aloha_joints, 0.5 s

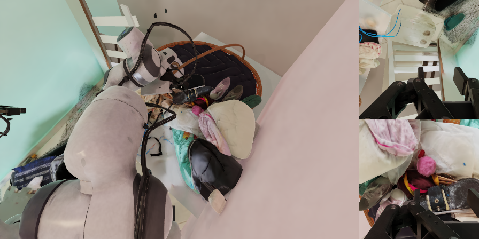R joints -5 -1 4 -115 -31 110 23, 540 -376 342, -4 -49 -87, 22 84 -49, 67. L joints -32 -54 31 -151 31 128 -13, 422 266 406, 47 -7 -88, 16 99 0, 45. Camera 96 -374 975, 44 0 -90, -1 -100 0
[-0.564, -0.946, 0.536, -2.635, 0.541, 2.229, -0.223, 0.51, -0.085, -0.011, 0.063, -2.004, -0.546, 1.917, 0.399, 0.75]

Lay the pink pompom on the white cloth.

[-0.564, -0.946, 0.536, -2.635, 0.541, 2.229, -0.223, 0.50, -0.142, 0.042, -0.013, -2.184, -0.690, 2.195, 0.481, 0.75]
